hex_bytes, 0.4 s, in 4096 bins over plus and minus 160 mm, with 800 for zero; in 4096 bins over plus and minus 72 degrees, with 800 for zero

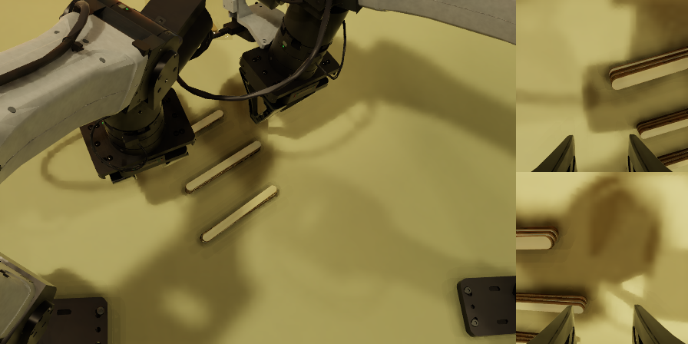R 150 663 380, -8 99 -14, 81 15 57, 38. L 6 656 288, 13 99 3, 90 -13 42, 35. Camera 711, 19 90 40, 98 -20 0

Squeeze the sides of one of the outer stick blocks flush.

3FAB8E78579B7DE7D897B602AB9868890779C62A22
